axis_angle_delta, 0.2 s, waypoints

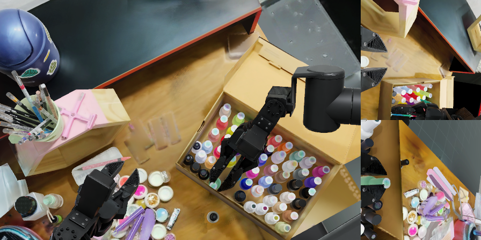R 272 46 67, -39 69 -61, 87 50 1, 16. L 358 218 219, 41 -58 -71, -82 -57 -1, 28. Camera 220 161 1203, 19 -9 -98, -42 -91 0

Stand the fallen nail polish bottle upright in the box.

right position: -0.1 -0.1 -0.2; rotation: -0.91 -0.03 -0.42 1.0; gripper: 2.4
left position: 0.0 0.0 0.0; rotation: 0.71 0.70 -0.08 0.6; gripper: 2.9
